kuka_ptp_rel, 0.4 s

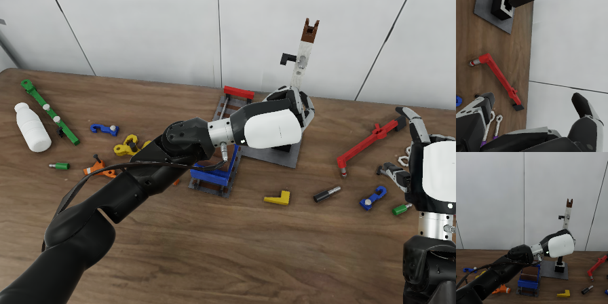R joints -12 -27 -3 -5 -52 3 -3, 529 -304 189, 75 27 -60, 61 6 79, 94, tips -15 93 180, -13 214 171, -12 129 110, -34 125 105, -51 127 109. L joints -56 8 -44 42 125 6 39, 600 -119 210, 94 -23 -24, -23 -97 1, 19, tips 51 136 169, 47 177 162, 41 132 105, 62 128 97, 78 128 96. Camera 170 -50 759, 46 6 -88, 12 -99 -1

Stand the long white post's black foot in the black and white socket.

R: GRIP(97.5)
L: PTP_REL {A1 0.12, A2 -0.26, A3 0.05, A4 1.01, A5 -0.13, A6 0.34, A7 0.30}
L: GRIP(0.0)
